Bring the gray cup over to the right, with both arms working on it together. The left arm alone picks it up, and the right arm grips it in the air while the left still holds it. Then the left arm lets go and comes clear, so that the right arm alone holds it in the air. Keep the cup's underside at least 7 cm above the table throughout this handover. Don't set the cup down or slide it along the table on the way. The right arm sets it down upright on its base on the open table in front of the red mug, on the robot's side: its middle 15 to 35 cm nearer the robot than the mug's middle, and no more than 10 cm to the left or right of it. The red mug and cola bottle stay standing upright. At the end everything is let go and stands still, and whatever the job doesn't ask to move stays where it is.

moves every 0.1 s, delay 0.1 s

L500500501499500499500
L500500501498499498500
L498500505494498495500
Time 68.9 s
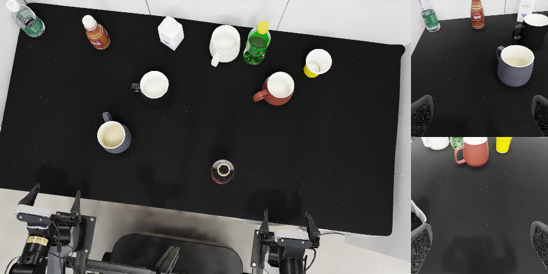C582 R550783241504551586600501494100 L405778256511547588599506485100

L497501508490497491500
L495500513486494488500
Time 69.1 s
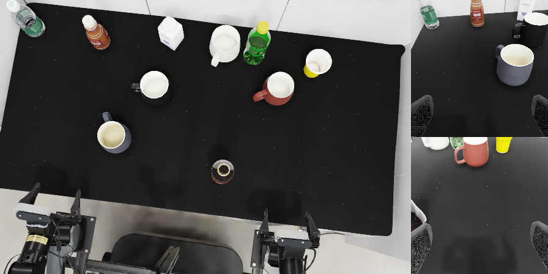C582 R550783241504551586600501494100 L405778256511550586599503485100

L494500517484492487500
L498500521482490487500
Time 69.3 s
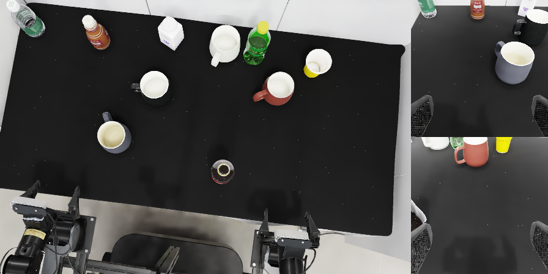C582 R550783241504551586600501494100 L404779259513556582599495488100

L503501523481488488500
L508503527481486490500
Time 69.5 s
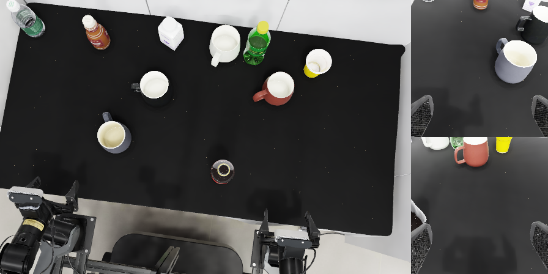C582 R550783241504551586600501494100 L404779262513564576599487494100

L511505530482485491500
L514506532484485494500
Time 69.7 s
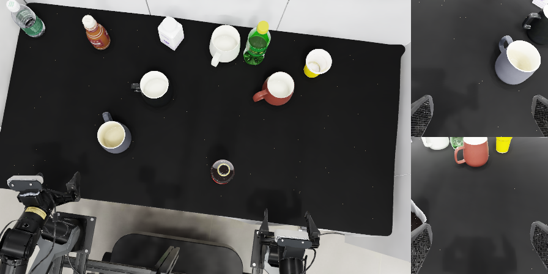C582 R550783241504551586600501494100 L405780267511572568598482504100

L517506534487484495500
L522507533490484499500
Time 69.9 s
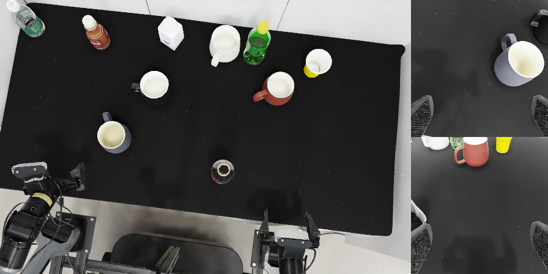C582 R550783241504551586600501494100 L407781272508579561597479514100

L528510531492485500500
L521506521495489500500
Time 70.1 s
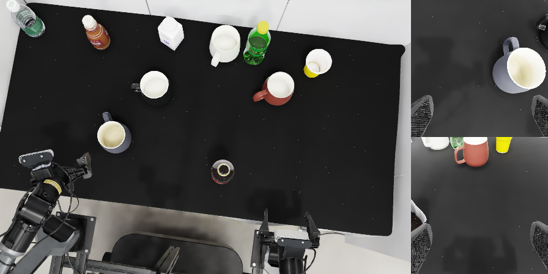C582 R550783241504551586600501494100 L411783277503583556595481523100

L521508519497489502500
L526511520498490503500
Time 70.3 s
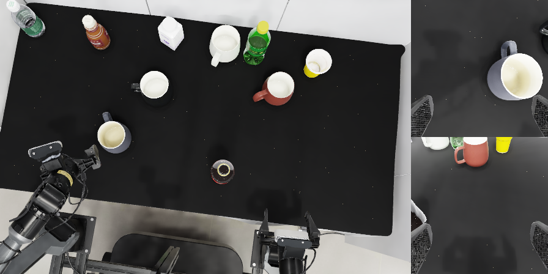C582 R550783241504551586600501494100 L415784281500585553594482530100

L529514522498488504500
L530515520500489504500
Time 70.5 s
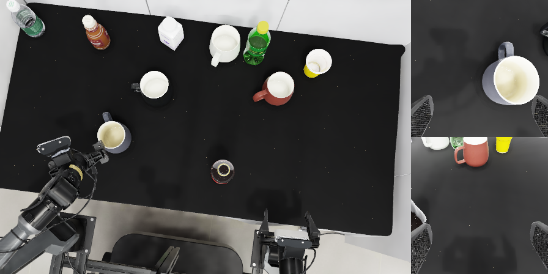C582 R550783241504551586600501494100 L419787284495586552592484535100

L528514516501491504500
L525514513502492504500
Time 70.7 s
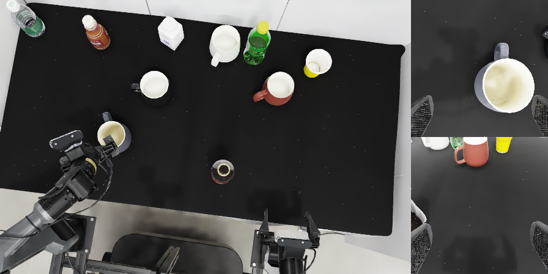C582 R550783241504551586600501494100 L425791288488586550590488542100

L521510511502494503500
L518508509502495502500
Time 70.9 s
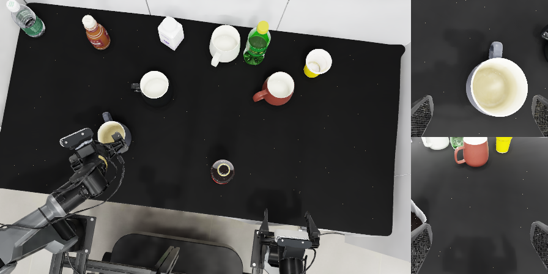C582 R550783241504551586600501494100 L428793289486585550589489544100

L514506507502496502500
L512505505502497502500
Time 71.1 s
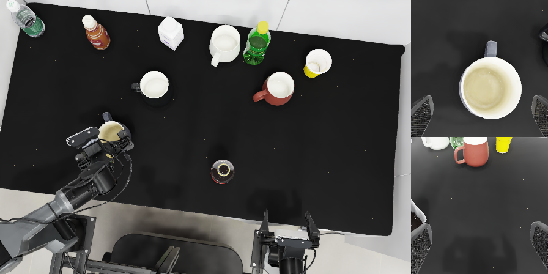C582 R550783241504551586600501494100 L431794291483585550588490546100

L510504504502498502500
L509504504
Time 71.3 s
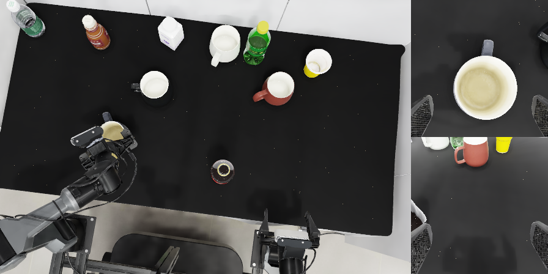C582 R550783241504551586600501494100 L433795291482585550587490547100

L508504504501498502500
L509504503
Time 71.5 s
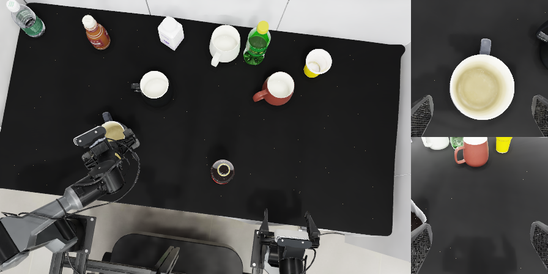C582 R550783241504551586600501494100 L434796292481584551587491548100

L508503503502498501500
L505502502
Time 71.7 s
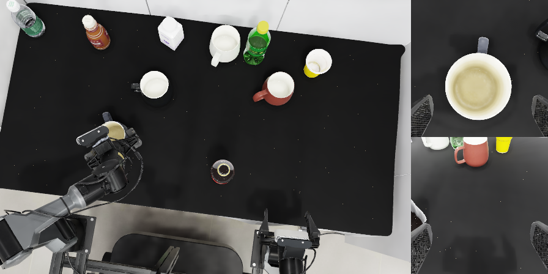C582 R550783241504551586600501494100 L435797292480584551587491549100

L503500502
L502500501
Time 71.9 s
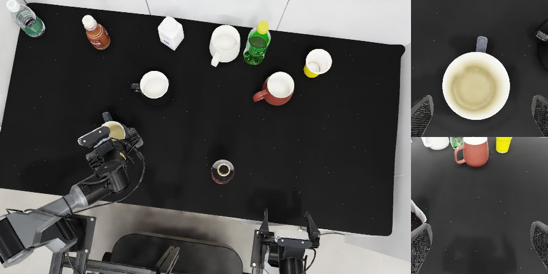C582 R550783241504551586600501494100 L436797292480584551586490550100

L502500501
L502500501
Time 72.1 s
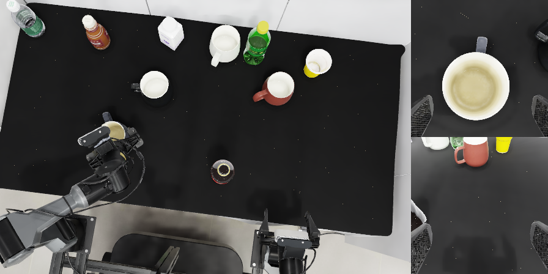C582 R550783241504551586600501494100 L436797292480584551586490550100

L502500501
L502500501
L502499501
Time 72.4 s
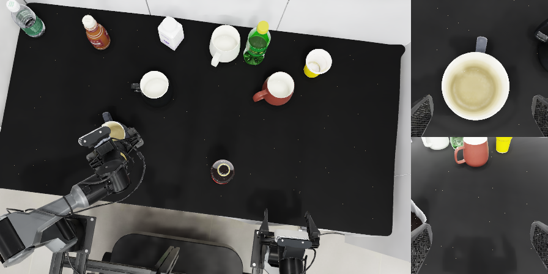C582 R550783241504551586600501494100 L436798292480583551586490550100

hold
hold
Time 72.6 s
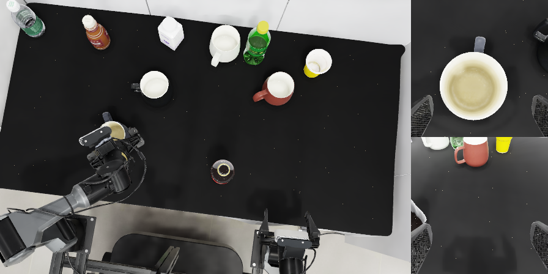C582 R550783241504551586600501494100 L436797292480583552586490549100

hold
hold
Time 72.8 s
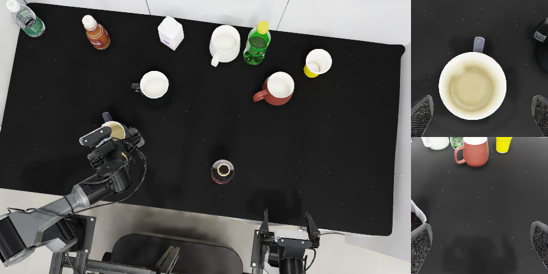C582 R550783241504551586600501494100 L436797292480583552586490549100

L496507502499498503500
L493515504498497506500
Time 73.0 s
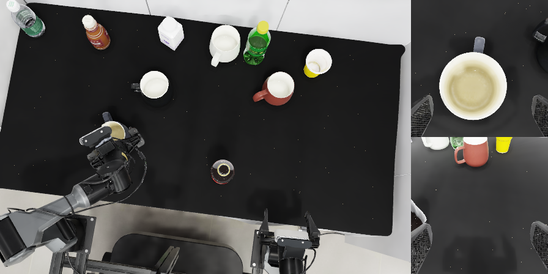C582 R550783241504551586600501494100 L436798293479583552586491550100

L490523507498495508500
L487528509497493510500
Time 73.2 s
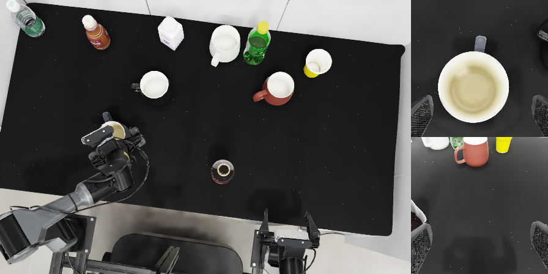C582 R550783241504551586600501494100 L436800293476583551586494551100

L487527509498494507500
L488524508499497504500
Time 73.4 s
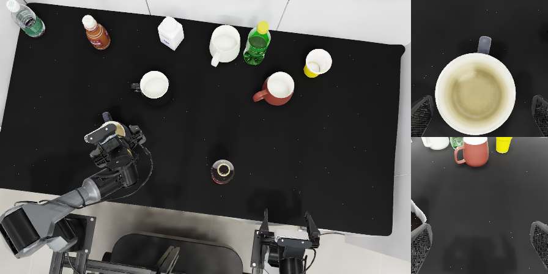C582 R550783241504551586600501494100 L435804295470582549584499554100

L491519506
L493516505
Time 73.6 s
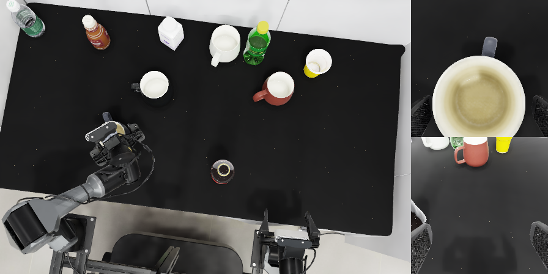C582 R550783241504551586600501494100 L433808296467581548583502555100

L495511503
L496508501
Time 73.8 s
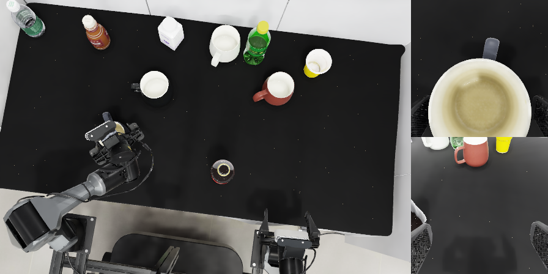C582 R550783241504551586600501494100 L432809297466581548583502555100

L497505500499500499460
L497505499499500499460
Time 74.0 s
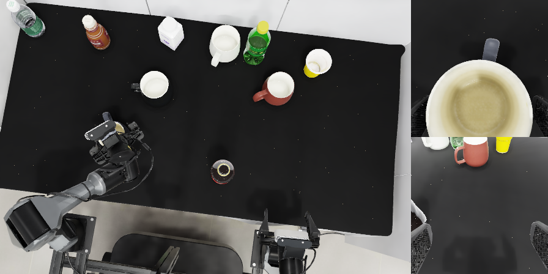C582 R550783241504551586600501494100 L432810298467581548583501555094

L497505499499500500460
L498505499499500500460
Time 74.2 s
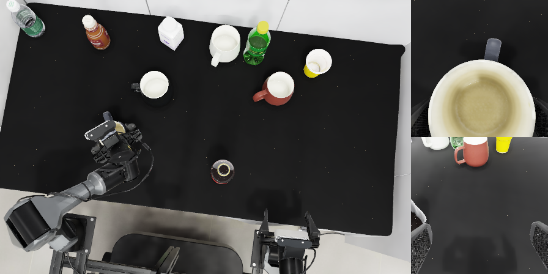C582 R550783241504551586600501494100 L432810298467581548583501555089

L498504499499500500460
L498494499500501498490
